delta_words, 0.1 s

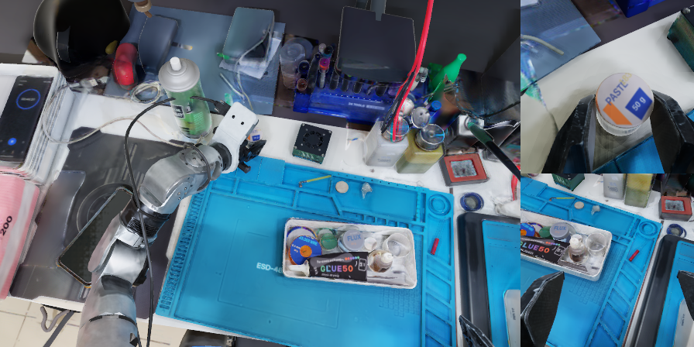R 284 444 3, -17 59 79, 98 1 20, 82. L -12 596 320, 53 57 63, 77 -1 -64, 33. Camera 620, 0 92 38, 100 0 0

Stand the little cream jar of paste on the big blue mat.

R right 0 L up 2 away 1 tipaway 0 close 9
